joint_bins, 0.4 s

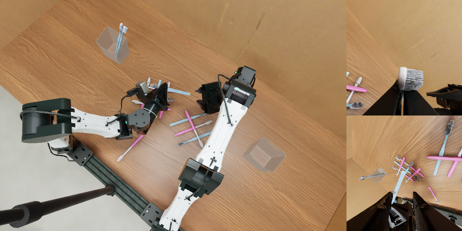R joints 12 137 139 -86 -38 49, 448 -58 193, -3 62 -78, -59 -64 -49, 30. L joints -43 102 41 56 -54 -55, 398 63 202, 98 19 -5, 16 -62 77, 4. Camera 170 -147 946, 21 15 -97, 62 -79 1

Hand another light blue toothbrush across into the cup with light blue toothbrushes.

136 131 129 129 134 97 79 166 78 122 62 177 145 0
